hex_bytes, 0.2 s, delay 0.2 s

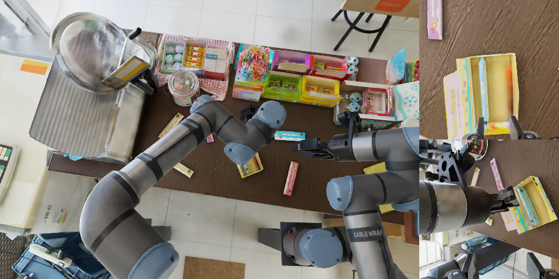R 259 863 213, -70 70 11, 70 71 -10, 59. L 139 1046 272, -7 100 -5, 96 8 28, 31. Camera 1203, -1 96 28, 100 1 0

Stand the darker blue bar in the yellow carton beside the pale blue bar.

80080080080080080054C7F08397446817B68BBA37
